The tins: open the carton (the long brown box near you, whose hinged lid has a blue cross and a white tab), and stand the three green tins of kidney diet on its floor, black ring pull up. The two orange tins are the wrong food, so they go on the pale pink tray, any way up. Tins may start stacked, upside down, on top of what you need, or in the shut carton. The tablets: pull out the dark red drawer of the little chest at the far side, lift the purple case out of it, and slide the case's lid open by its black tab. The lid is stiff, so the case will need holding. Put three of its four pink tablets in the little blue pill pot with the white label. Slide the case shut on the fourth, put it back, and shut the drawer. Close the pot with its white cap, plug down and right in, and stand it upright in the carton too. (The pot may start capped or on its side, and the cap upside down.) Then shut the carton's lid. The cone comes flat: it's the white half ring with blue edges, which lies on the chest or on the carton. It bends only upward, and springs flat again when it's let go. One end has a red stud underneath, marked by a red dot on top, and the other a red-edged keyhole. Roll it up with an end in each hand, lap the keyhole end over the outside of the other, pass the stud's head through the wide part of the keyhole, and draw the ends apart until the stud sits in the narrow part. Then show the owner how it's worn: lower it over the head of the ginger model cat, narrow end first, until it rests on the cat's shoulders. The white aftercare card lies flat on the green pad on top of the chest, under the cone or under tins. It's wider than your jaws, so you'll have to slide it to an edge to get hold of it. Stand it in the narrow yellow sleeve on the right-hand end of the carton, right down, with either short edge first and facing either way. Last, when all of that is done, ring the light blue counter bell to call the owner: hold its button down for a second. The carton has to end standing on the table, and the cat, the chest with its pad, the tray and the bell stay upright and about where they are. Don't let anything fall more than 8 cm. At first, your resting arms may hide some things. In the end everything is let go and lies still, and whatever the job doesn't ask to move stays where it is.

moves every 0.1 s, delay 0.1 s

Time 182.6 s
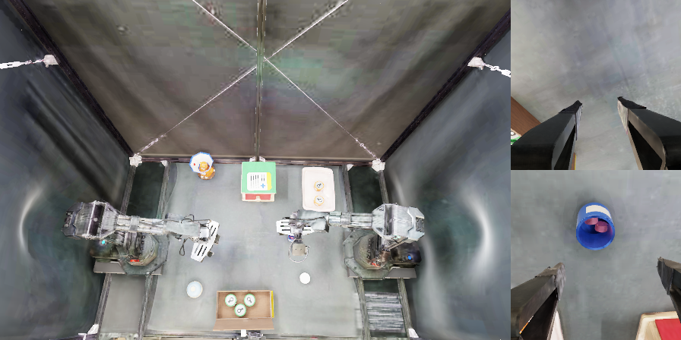C564 R542799324495600501400495497073 L465788304515599494537500593029

R510511488498499495500
R510511487497499495500
R510511488497499495500
R508508489498499497500
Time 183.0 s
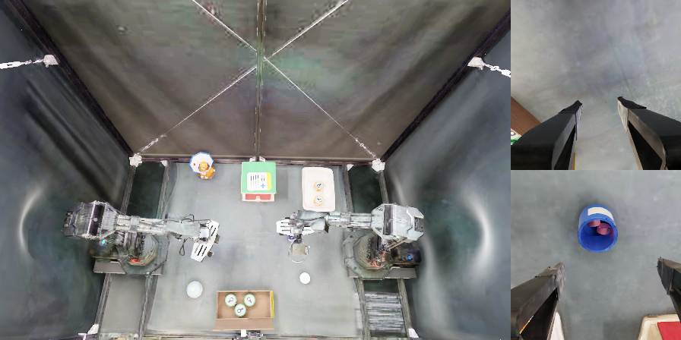C564 R543801324497600500400497497073 L465788304515599494537500593029

R505505492
R502502495
R500501498
hold
